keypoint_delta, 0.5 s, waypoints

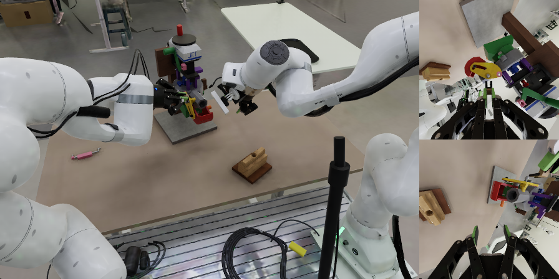R 82 605 877, -23 81 54, -58 -56 59, 67. L -91 574 867, 63 44 64, -42 -50 76, 14. Camera 834, 0 66 75, 100 0 0

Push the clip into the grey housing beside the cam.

R500500500503502498497497503 L505508509508507487496493508
